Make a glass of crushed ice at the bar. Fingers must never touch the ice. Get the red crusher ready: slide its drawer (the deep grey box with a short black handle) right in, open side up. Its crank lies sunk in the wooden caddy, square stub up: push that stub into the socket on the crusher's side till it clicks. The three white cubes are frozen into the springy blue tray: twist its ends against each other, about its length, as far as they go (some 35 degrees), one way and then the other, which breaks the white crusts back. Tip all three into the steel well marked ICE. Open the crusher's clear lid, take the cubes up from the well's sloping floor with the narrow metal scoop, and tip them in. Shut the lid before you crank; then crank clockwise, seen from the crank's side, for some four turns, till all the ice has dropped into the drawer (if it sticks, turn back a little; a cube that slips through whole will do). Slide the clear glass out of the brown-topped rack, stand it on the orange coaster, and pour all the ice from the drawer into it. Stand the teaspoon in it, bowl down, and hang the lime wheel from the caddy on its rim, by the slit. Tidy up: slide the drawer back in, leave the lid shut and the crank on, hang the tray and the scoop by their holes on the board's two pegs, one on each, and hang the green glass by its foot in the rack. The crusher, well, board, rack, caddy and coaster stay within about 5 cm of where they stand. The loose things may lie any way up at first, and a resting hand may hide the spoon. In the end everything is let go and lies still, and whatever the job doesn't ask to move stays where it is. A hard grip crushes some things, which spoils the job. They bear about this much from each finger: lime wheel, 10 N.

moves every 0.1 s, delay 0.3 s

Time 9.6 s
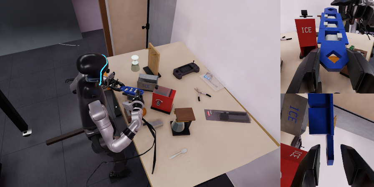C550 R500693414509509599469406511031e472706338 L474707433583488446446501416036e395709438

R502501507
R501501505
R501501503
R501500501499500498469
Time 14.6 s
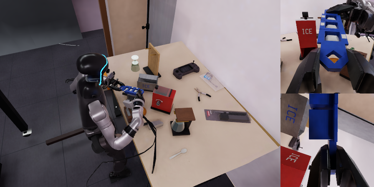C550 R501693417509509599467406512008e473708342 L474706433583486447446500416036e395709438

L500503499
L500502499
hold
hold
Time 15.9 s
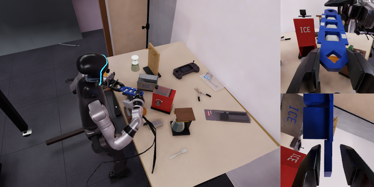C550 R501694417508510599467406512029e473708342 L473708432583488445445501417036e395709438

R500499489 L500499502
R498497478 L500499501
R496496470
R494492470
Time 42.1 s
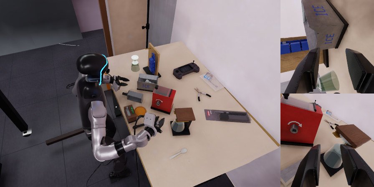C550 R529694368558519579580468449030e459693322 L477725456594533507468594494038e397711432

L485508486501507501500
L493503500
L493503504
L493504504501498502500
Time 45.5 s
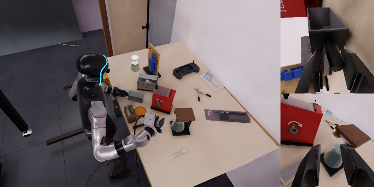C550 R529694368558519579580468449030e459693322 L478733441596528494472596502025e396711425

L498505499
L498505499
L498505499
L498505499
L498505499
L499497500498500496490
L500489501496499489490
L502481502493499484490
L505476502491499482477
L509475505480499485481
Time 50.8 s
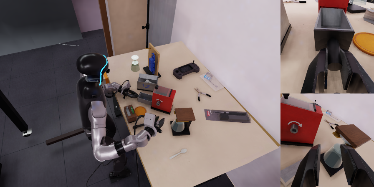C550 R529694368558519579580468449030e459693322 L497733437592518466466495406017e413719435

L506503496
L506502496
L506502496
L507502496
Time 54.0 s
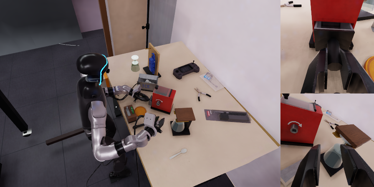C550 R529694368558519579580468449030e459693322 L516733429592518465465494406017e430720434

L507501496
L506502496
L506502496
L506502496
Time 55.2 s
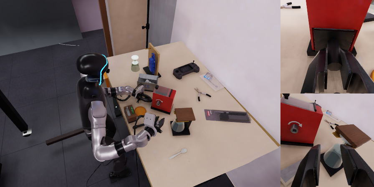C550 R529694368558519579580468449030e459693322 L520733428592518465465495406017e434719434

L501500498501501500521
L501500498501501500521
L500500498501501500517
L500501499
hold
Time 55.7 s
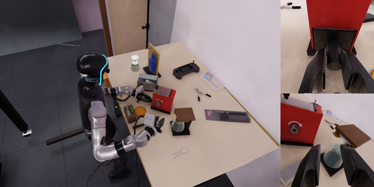C550 R529694368558519579580468449030e459693322 L520732428592518465465495406036e434719434

hold
hold
L485497506
L470494512
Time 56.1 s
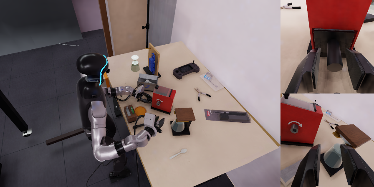C550 R529694368558519579580468449030e459693322 L520732428592518465465495406037e433720434

L459487507502506502500
L458481501504513504500
L455476485508525507481
L451476474511533511481
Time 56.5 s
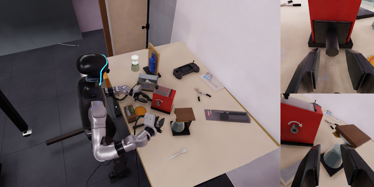C550 R529694368558519579580468449030e459693322 L510731430590522462461497408037e427719437

L448476467512537513490
L446478465512538515500
L446478466512538515500
L444480468513537516500
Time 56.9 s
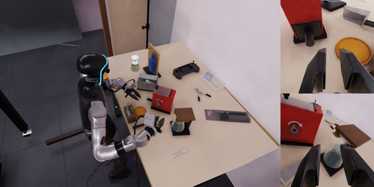C550 R529694368558519579580468449030e459693322 L494723422565539435429504430019e423716447

L462489480508523512500e517482525
L480497491502509508500e506490512
L493502498498501504500
hold
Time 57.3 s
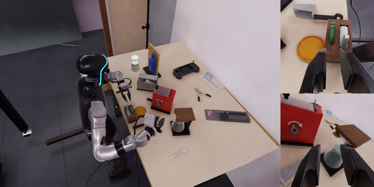C550 R529694368558519579580468449030e459693322 L479716412532556424407502462019e427711456

L501500503
L502500503
L502500503
L501500503
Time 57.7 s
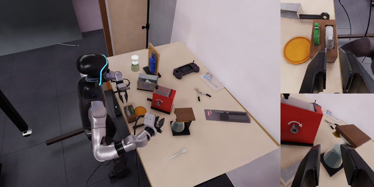C550 R529694368558519579580468449030e459693322 L477716411529556422407498465019e428710458

L500500502
hold
hold
hold
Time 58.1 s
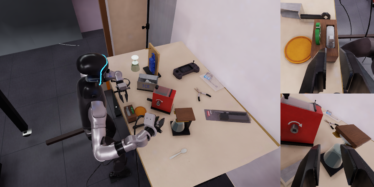C550 R529694368558519579580468449030e459693322 L478716412530556422407498463019e428710458

L503506493
L505511487
L506513484
L505511487
L504509489
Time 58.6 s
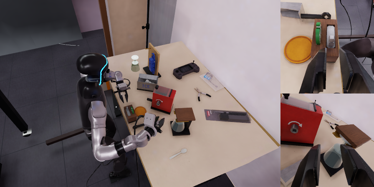C550 R529694368558519579580468449030e459693322 L478718410529555422407497463019e428710457

L503506492
L503505493
L504504493
L504504493
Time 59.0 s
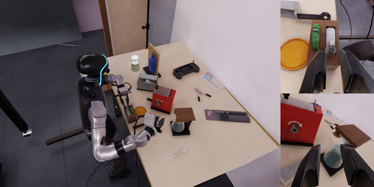C550 R529694368558519579580468449030e459693322 L479721406529556422407496463019e429712455

L504504492
L503504493
L502502495
L501500498
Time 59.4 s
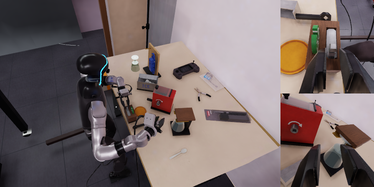C550 R529694368558519579580468449030e459693322 L480723404529556422407496463019e430712454

L501499498
L501499498
L501499498501500499481
L501499499501500499481
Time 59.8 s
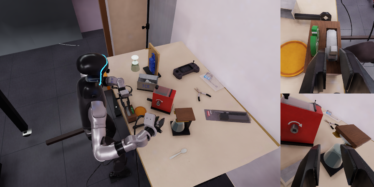C550 R529694368558519579580468449030e459693322 L481723403529556422407497463019e430713454

L500499499500500500491
L500499499500500500491
L500500499500500500491
L500500500
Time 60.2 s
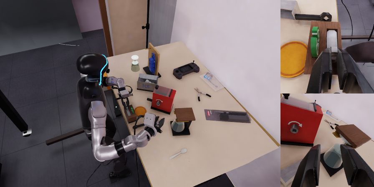C550 R529694368558519579580468449030e459693322 L481723403529556423407497463010e431713453

hold
hold
hold
R479501511501487509500 L500495500
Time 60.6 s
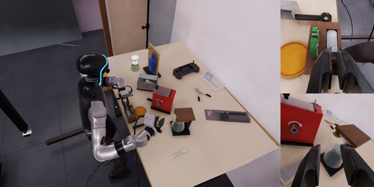C550 R528694368557520580581469451030e459691321 L481723403529556423407497463010e432713454

R457501522501474518500 L500490500
R442500529501466524506 L500478500
R439498531502464526506 L500470500
R438498531502464527500 L499465500
R437499530502464528500 L499465500
R437500530502464528500 L515471490496501493491
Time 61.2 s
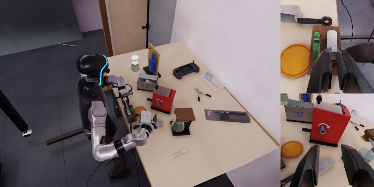C550 R511695377516531594599493486036e461687320 L481715403530556423407499464010e438711454

R437500529502464528500 L532477479494502485491
R458501518501477520500 L548482475493500475491
R479503507500490512500 L558482478494497468491
R494502501500498506500 L555483488496492462491
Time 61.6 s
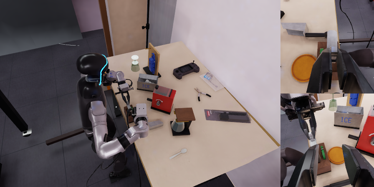C550 R491694388467528590594521528036e466683321 L488704398535548419407509465010e446709451

R497500500 L550483496497488459491
R498499500 L536485510501486457491
R499498500 L526486518504486456491
L514489527509486457491
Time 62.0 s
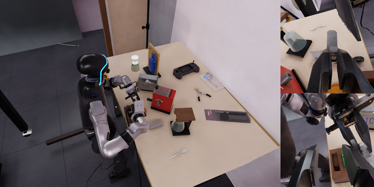C550 R488695389461526588591527532036e469683322 L506699395560523423423545454010e444712446

L506489531513487457491
L500490533519490459491
L497489534523493461491
L496490531527497465491
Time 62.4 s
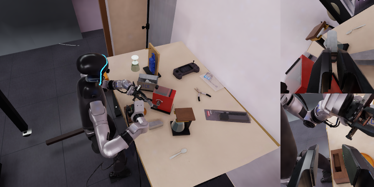C550 R487695389460525588590528533036e469683322 L511697405577496437464580451010e437714449

L496490529530499468491
L497490523534504472491
L498490520536507476491
L496492515537512481491
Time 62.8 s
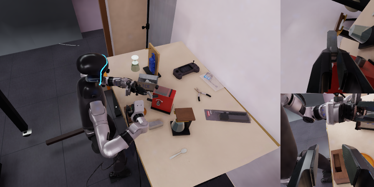C550 R487695389460525588590528533036e469683322 L509694415575486436503598483010e435708458

L494494511537514484491
L491496506536518487491
L487499502535521490491
L482503499534524493491
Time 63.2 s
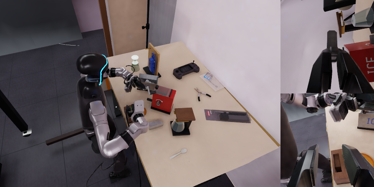C550 R487695389460525588590528533036e469683322 L507692419562503421529592526010e439697466

L478505496533525494491
L473508492531527494491
L470510489530528493491
L465511483530529491491
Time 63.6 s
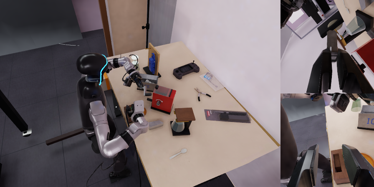C550 R487695389460525588590528533036e469683322 L502692417540529413548574547010e446686469

L463512478529530489491
L460513472527531487491
L460513469526531485491
L475508481516519489491e512482492
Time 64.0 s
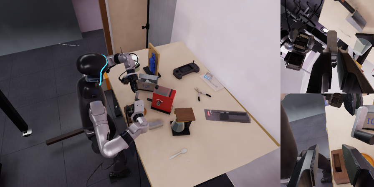C550 R487695389460525588590528533036e469683322 L488696409510561421576546545010e454677467

L488502492506508496491e503487498
hold
L502496498
L503494499
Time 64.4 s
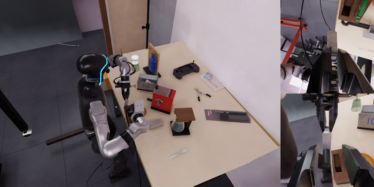C550 R487695389460525588590528533036e469683322 L479700404500575434590529533010e458673464

L504494499
L503495499
L503496500
L502497500
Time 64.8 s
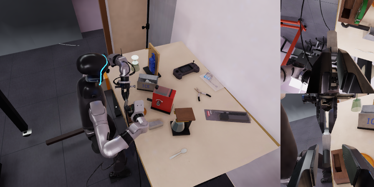C550 R487695389460525588590528533036e469683322 L479700403500575434590529533010e458672464

hold
hold
hold
hold
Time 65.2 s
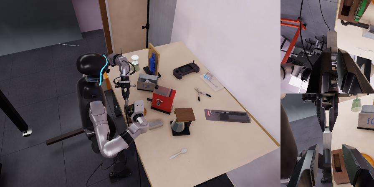C550 R487695389460525588590528533036e469683322 L480699403501574433590529533010e458672464

R495503508
R490505514499501499500
R489505513
R490504512
R493504512
R493504512
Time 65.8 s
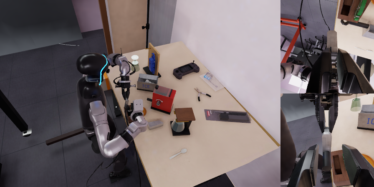C550 R485696393462526589591527531036e469683322 L480699403501574433590529533010e458672464

R494504510
R494503508
R495502506
R495502506
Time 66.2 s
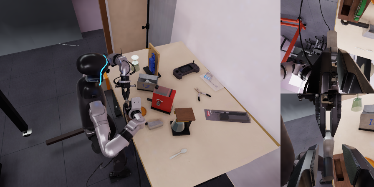C550 R484697396462526589591527531036e470685323 L480699403501574433590529533010e458672464

R496502507
R495502508
R496502505
R497501503
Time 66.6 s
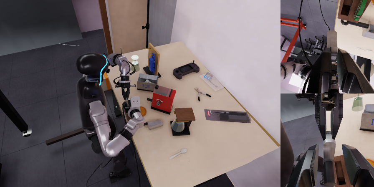C550 R483698398462526589591527531036e471685324 L480699403501574433590529533010e458672464

R498500501500500501464
R498500501501500501464
R498500501501500500478
R499500501501500500483
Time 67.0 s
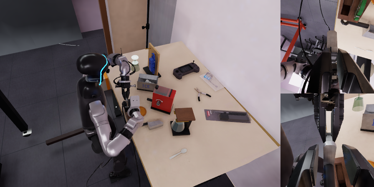C550 R482698399462526589591528531022e471686324 L480699403501574433590529533010e458672464

R500500501500500499483
R500500501500500499483
hold
hold
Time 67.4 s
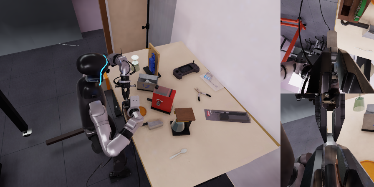C550 R482698399461526589591528531018e471686324 L479699403501574433590529533011e458672464

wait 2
L500500499500500500514
L500500499500500500510
L500500499500500500506
L499502501
L499502501
hold
L498489512
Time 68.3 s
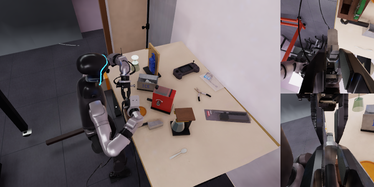C550 R482698399462526589591527531018e471686324 L480699403501574433590529533019e457671465

L498477522
L502477528495494505500
L503484528489490511500e473493516
R522511499501511497490 L504496527481484518500e470504517
R545521498503521493490 L506502524476481522500
R562529497504529490490 L506506522473479525500
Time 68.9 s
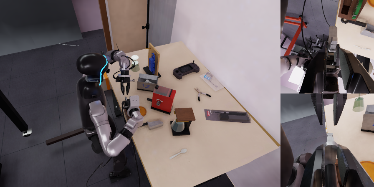C550 R482698399462526589591527531018e471688324 L479692411499570429585538536019e452670468

R565531496503530489490 L506503522473479524500
R565532495502530489490 L506503523473479524500
R564533494502530489490 L506503524473479524500
R564531494502530488490 L506502524472478525500
